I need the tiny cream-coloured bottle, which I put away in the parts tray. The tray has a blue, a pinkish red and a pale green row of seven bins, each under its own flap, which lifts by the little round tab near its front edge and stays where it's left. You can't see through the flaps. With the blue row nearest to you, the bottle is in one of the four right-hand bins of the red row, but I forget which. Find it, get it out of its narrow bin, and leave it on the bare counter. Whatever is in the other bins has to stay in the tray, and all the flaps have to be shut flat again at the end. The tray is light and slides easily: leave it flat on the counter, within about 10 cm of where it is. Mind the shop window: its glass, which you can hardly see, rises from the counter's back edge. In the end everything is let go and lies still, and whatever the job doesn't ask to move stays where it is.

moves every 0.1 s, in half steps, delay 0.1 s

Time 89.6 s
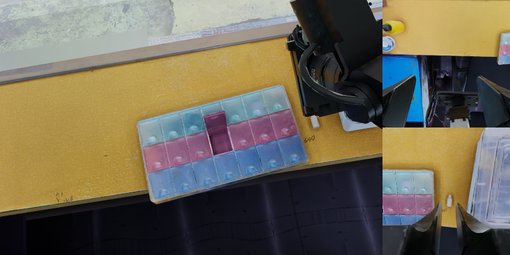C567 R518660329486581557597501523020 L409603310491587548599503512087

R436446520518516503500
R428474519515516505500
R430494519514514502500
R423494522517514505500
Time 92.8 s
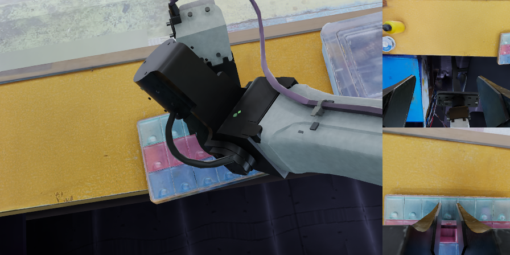C567 R483664329484568572597498524020 L409603310491587548599503512087

hold
R507500481500502502500
R512498463500504502500
R510500449501502504500
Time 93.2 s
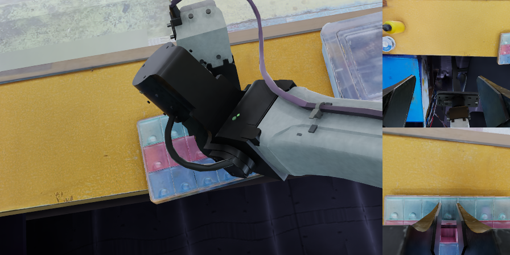C567 R483665328485567572598498522020 L409603310491587548599503512087

R507494442503500507500
R506502450503500509500
R505512460503500509500
R508528473501500506500
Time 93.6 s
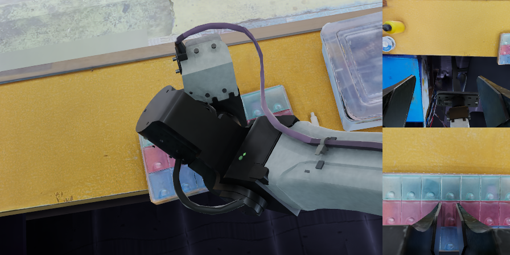C567 R485669319484567572597499523020 L409603310491587548599503512087

R512540476498500500500
R522540477493500493500
R535550471486498484500
R532520477486500486500
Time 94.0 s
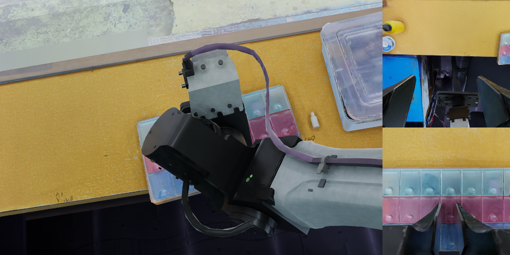C567 R485670318483563576598500522020 L409603310491587548599503512087

R527492482490500488500
R520462487493502493500
R515434494497502495500
R532426481506504499512
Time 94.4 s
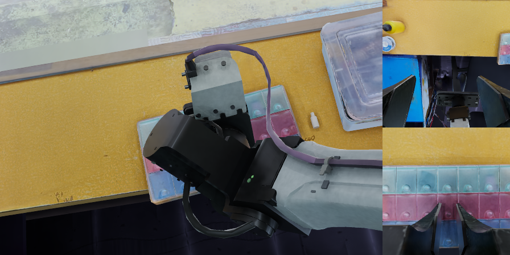C567 R487669317486565575598498520020 L409603310491587548599503512087

R548426465516506501512
R560446457518508499508
R574468447519508495516
R577478450519510495516
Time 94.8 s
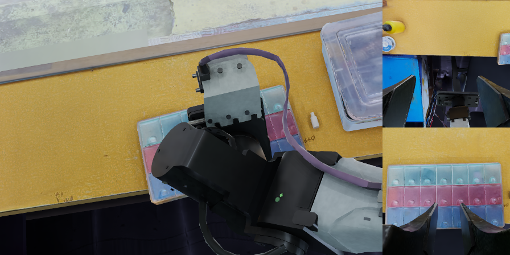C567 R491659311484557580598500519037 L409603310491587548599503512087

R575478452521508495510
R567474460520510499500
R554480466516506499513
R543486471512502498513
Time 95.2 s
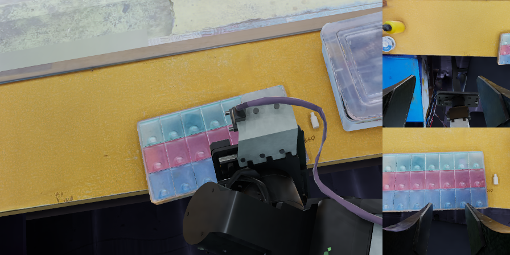C567 R498656304484550585598500519049 L409603310491587548599503512087

R537492474509500495509
R532494479507498495500
R529494483507498495500
R529496483505498495500
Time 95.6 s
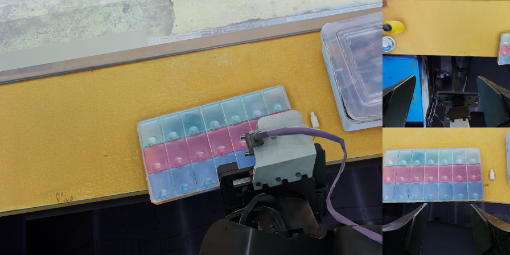C567 R500655299481545587598501521059 L409603310491587548599503512087

R527494484505498495500
R527496484505498493500
R527498486505500493500
R526498492503500492500
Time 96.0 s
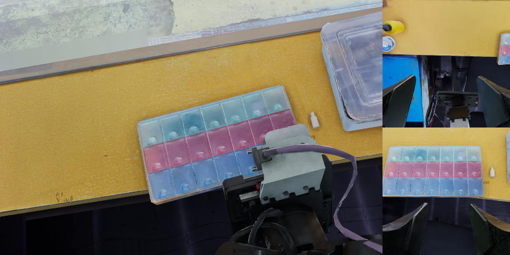C567 R500655296478543587597502524059 L409603310491587548599503512087

R527498498503502492500
R526498502501502492500
R524498502501502492500
R522498502501502492500
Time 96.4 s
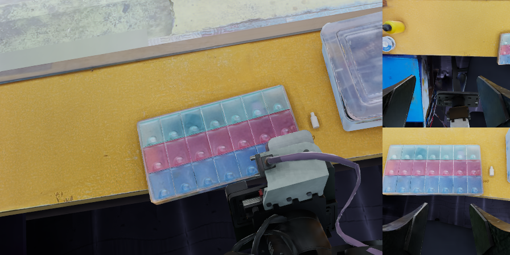C567 R501655295478542588597502524059 L409603310491587548599503512087

R522498502501502492500
R518498501501502492500
R514500502501500494500
R508502501
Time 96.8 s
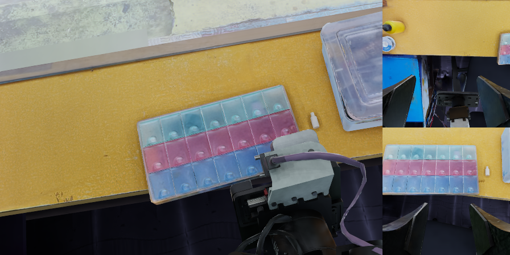C567 R503655295479542588597499523059 L409603310491587548599503512087

hold
hold
hold
hold
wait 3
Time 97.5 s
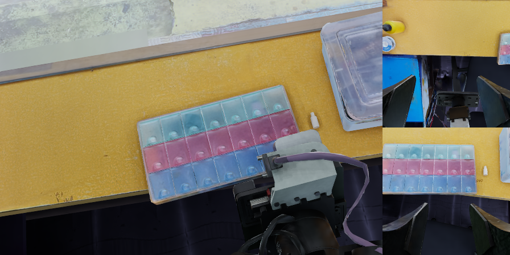C567 R504655295479542588597499523059 L409603310491587548599503512087

hold
hold
hold
hold
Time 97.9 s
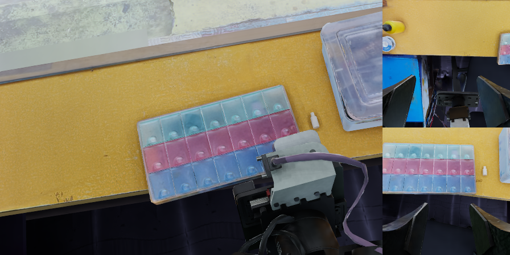C567 R504655295479542588597498524059 L409603310491587548599503512087

hold
hold
hold
hold
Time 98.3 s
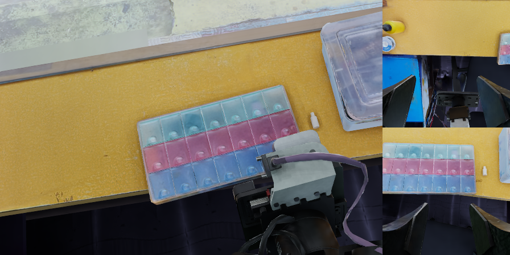C567 R504655295479542588597498524059 L409603310491587548599503512087

done
